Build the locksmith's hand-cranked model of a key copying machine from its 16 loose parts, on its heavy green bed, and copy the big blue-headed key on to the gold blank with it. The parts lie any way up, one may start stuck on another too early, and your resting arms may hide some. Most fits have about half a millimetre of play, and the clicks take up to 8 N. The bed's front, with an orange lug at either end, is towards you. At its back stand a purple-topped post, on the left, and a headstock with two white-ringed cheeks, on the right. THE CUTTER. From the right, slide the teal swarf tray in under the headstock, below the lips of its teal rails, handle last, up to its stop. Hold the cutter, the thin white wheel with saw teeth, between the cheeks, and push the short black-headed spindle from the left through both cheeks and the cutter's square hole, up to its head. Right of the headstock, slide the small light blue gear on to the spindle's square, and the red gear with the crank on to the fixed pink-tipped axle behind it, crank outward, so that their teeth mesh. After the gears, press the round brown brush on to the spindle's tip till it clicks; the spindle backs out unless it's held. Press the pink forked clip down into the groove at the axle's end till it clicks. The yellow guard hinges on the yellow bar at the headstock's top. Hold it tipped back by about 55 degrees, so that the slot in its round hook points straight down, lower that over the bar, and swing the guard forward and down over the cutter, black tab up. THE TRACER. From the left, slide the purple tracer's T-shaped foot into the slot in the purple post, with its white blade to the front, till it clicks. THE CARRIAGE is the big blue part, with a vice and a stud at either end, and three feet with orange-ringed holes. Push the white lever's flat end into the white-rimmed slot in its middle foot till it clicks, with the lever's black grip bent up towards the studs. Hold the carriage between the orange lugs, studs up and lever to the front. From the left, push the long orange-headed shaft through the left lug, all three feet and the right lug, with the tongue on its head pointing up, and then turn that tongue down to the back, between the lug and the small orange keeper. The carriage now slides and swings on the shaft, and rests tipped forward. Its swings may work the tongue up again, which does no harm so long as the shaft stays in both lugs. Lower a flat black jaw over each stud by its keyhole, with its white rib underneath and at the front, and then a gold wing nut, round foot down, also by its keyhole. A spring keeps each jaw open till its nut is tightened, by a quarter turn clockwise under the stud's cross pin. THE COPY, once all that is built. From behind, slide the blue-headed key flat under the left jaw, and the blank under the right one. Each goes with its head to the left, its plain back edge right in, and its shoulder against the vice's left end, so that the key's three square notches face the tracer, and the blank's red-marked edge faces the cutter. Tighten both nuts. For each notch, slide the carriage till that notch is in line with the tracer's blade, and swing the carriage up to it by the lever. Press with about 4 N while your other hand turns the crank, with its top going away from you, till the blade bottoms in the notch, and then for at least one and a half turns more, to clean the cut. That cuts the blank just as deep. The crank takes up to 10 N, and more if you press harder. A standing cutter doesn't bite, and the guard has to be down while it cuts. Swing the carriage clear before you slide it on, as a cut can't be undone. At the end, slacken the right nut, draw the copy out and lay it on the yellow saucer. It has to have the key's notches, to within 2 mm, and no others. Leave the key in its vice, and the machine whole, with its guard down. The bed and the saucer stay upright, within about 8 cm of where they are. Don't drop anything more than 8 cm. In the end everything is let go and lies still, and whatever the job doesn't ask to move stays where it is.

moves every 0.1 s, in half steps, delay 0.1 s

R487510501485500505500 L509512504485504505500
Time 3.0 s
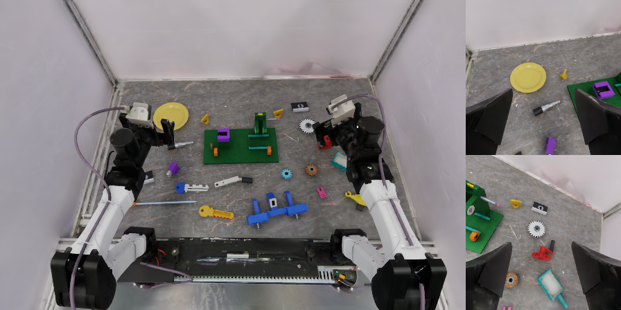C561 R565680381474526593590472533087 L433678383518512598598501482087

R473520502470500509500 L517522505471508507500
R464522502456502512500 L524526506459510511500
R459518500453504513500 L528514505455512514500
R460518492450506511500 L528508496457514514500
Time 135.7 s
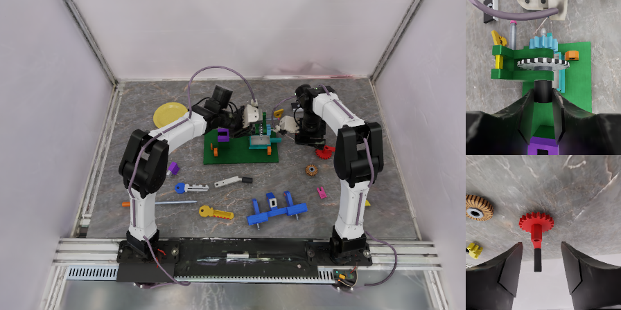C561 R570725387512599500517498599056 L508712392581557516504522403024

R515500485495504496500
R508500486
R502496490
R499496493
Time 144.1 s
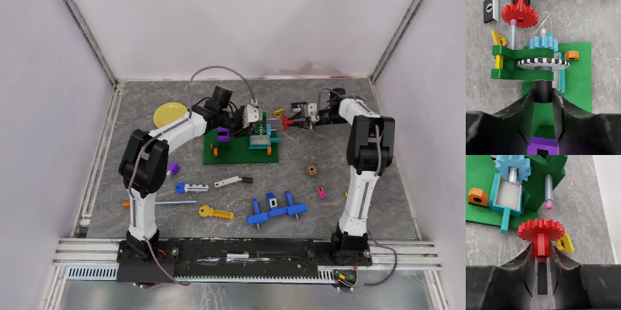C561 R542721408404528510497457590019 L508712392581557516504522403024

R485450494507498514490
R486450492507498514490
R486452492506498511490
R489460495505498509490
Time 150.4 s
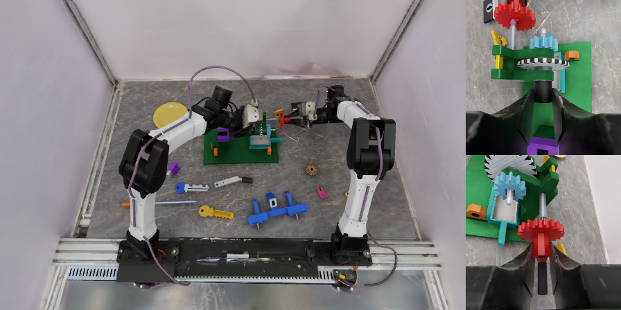C561 R538716407404524511499455589019 L508712392581557516504522403024

R521492502499500508490
R523506503495502507490
R524508504495504507490
R524508504492504508490
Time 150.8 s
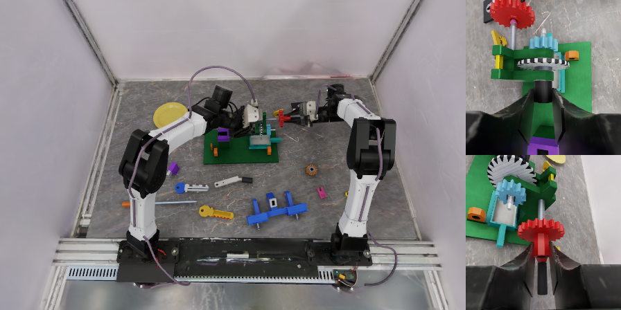C561 R537714407403523509497452588019 L508712392581557516504522403024

R524508504492504508490
R524508504492504508490
R523508503492504508490
R519508502492504508490
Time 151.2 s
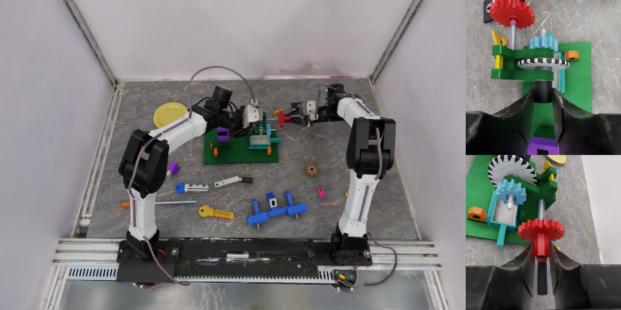C561 R537714407403523509496452588019 L508712392581557516504522403024

R516508503493504506490
R513514505
R512522507499504493490
R510524507500504489490
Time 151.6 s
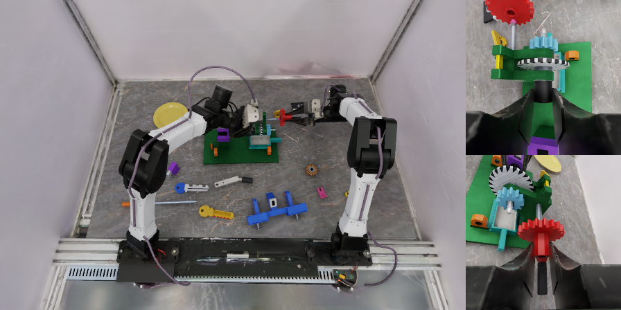C561 R538712407402516508500455589019 L508712392581557516504522403024

R508520506500502489490
R507518503500502489490
R506518501499502491490
R504514502499502493490
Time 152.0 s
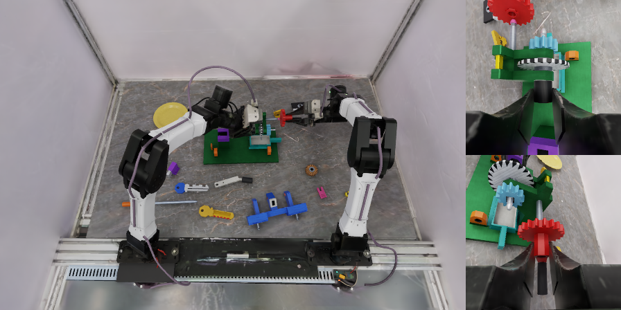C561 R539713407402517509500455589019 L508712392581557516504522403024

R503508499
R501506498
hold
hold
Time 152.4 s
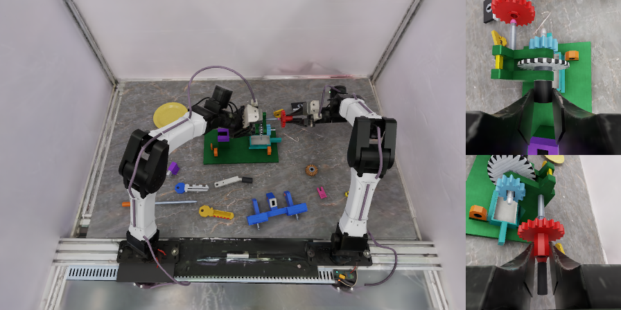C561 R539715407403520510499455589019 L508712392581557516504522403024

R498496499
R498496499
R500494500
R498494499
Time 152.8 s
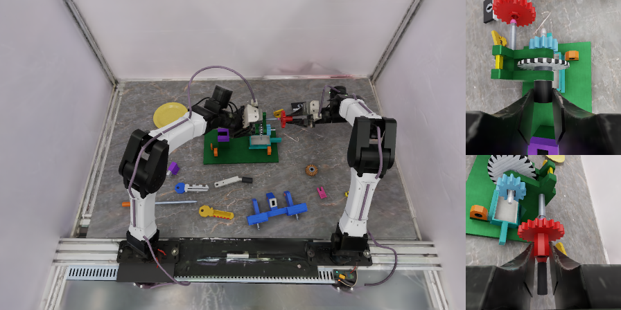C561 R539715407403521510499456590019 L508712392581557516504522403024

R498496499
R498496499
R500496500
R494494499504498502490
R489494500
R489494500
R491494501
R491490501
R491490501
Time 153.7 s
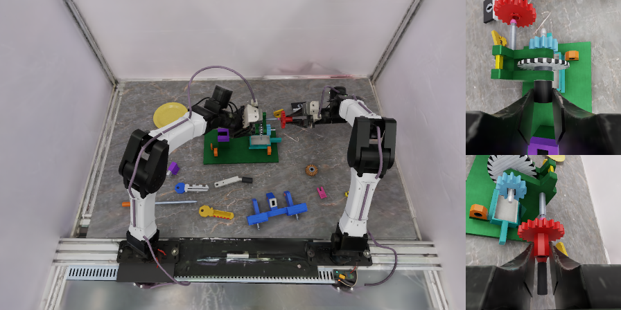C561 R539716407403521510500456590019 L508712392581557516504522403024

R491490501
R491490501
R494490499
R496490500
R496490500
R496490500
R496490500
R496490500
R498492499
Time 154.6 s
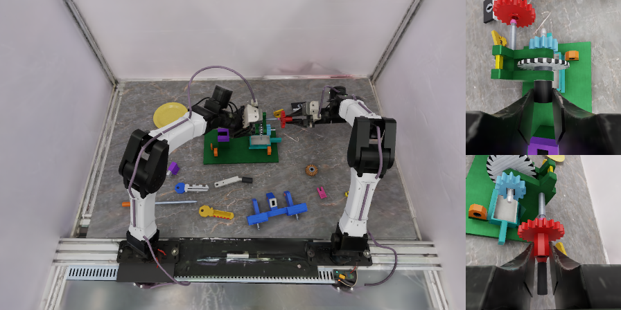C561 R539716407403520510500455589019 L508712392581557516504522403024

R498492499
R500492500
R500492500
R500494500
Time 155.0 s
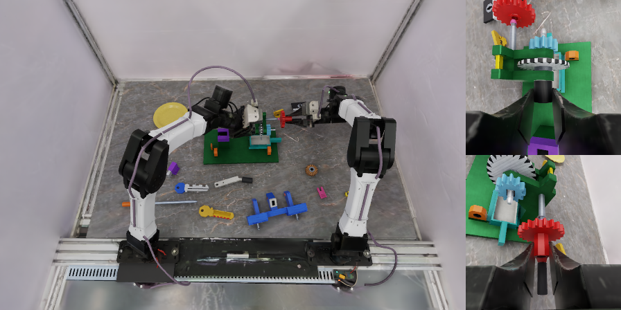C561 R539715407403520510500455589019 L508712392581557516504522403024

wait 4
R498500499
R496498500
R494498499
R491500501
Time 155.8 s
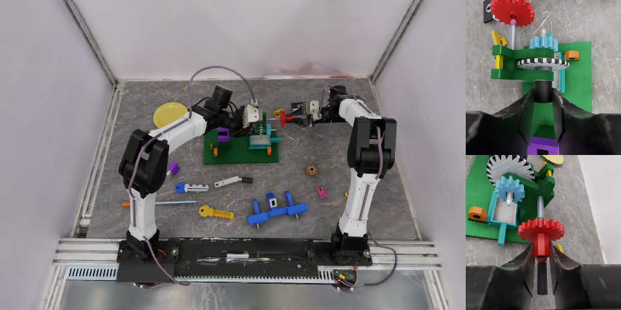C561 R539714407402520510500454589019 L508712392581557516504522403024

R490502498
R490506498
R493508497
R492508499
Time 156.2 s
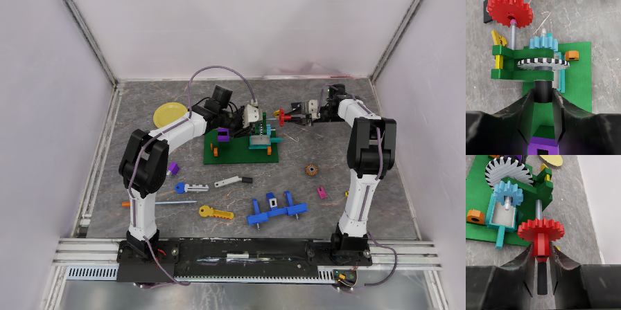C561 R538713408402520510500454589019 L508712392581557516504522403024

R488508497
R484508497
R484508497
R484508497
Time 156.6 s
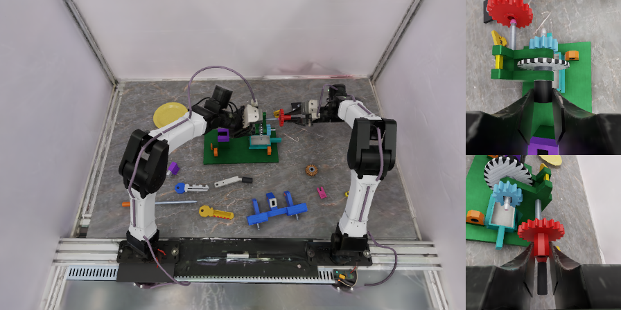C561 R538713408402519511501454589019 L508712392581557516504522403024

R484508497
R484508497
R484508497
R484508497
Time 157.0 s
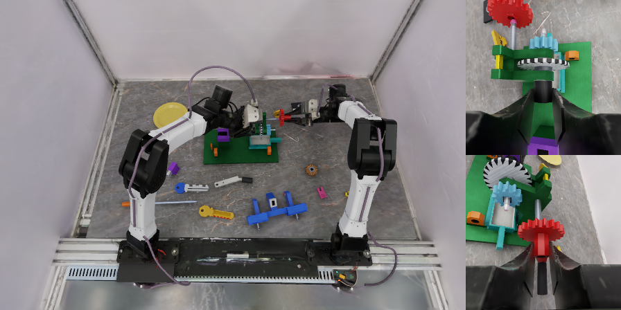C561 R538713408402519511502455589019 L508712392581557516504522403024

R484508497
R486508498
R486508498
R486508498
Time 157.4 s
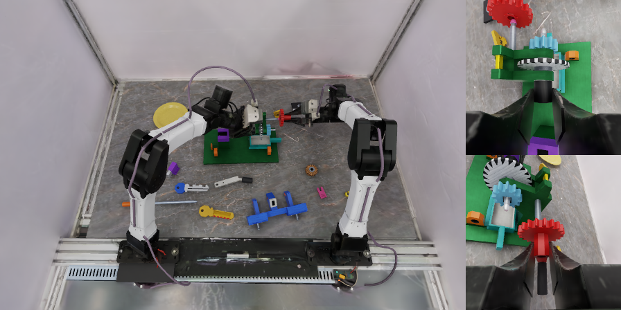C561 R538713408403519511502455589019 L508712392581557516504522403024

R486508498
R486508498
R486508498
R486508498
R486506496
R486506496
R495508496
R500508496
R502508494
R507506494
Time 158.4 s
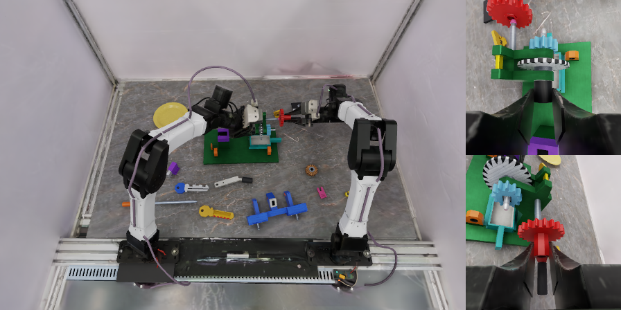C561 R538713408403519511501453588019 L508712392581557516504522403024

R510506496
R516508498493498501490
R522510499493500501490
R520516500492500503490
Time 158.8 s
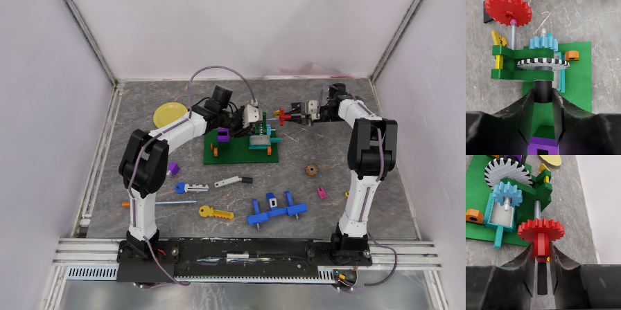C561 R538712408403521510499451587019 L508712392581557516504522403024

R521522496490502504490
R520526498488502503490
R522526500488504503490
R523526501488504503490
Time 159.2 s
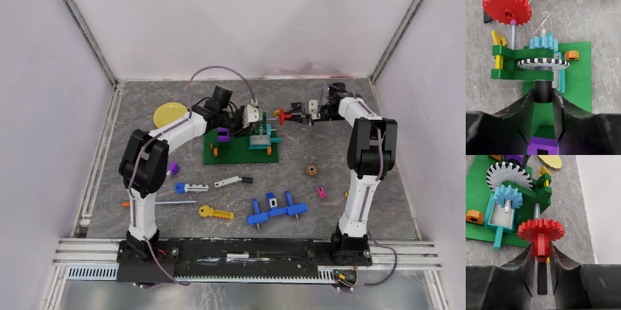C561 R537711407403521509497450586019 L508712392581557516504522403024

R523526501488504503490
R520524500488504502490
R518524499489504500490
R516522498491504496490
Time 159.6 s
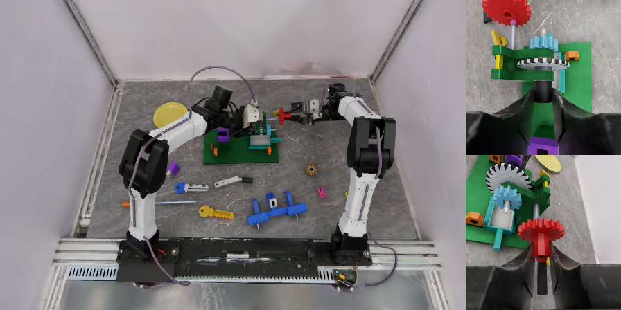C561 R537711408402517508499451587019 L508712392581557516504522403024

R514520497493504495490
R509510499498502495490
R506498502
R502494501
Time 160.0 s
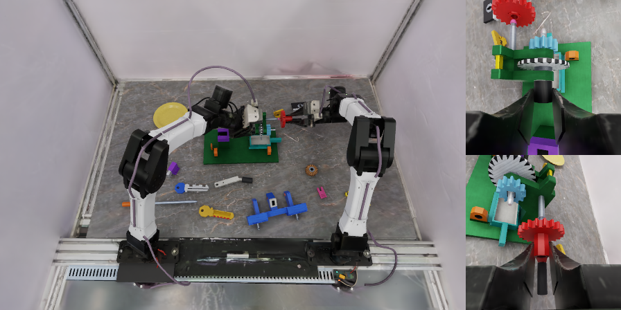C561 R539715407402519509499456590019 L508712392581557516504522403024

R499492502
R499492502
R499490502
R499490502
R499492502
R499492502
R499492502
R499492502
R495492502
R488494502504500500490
R489494500
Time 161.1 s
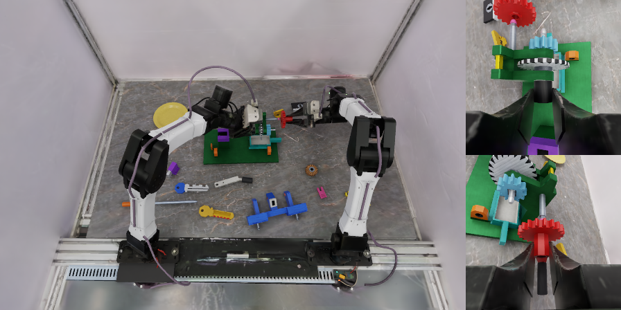C561 R539715407402520509499456590019 L508712392581557516504522403024

R489492500
R492490503
R493490501
R492490499
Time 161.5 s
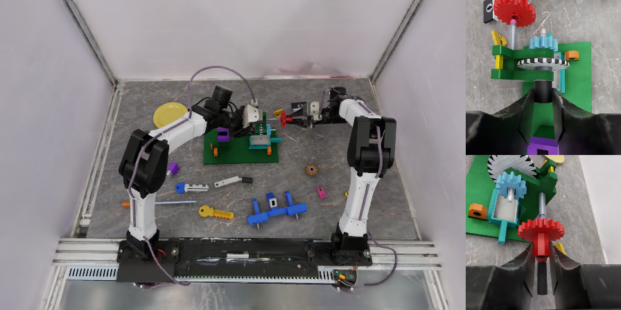C561 R539716407402520510499454589019 L508712392581557516504522403024

R492490499
R494492499
R496494498
R496498498
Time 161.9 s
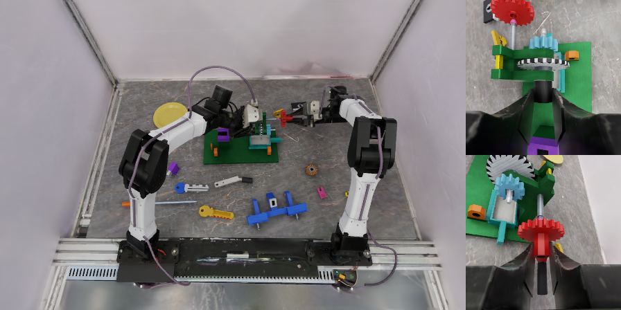C561 R539715407402520510500454589019 L508712392581557516504522403024

R496502498
hold
hold
hold
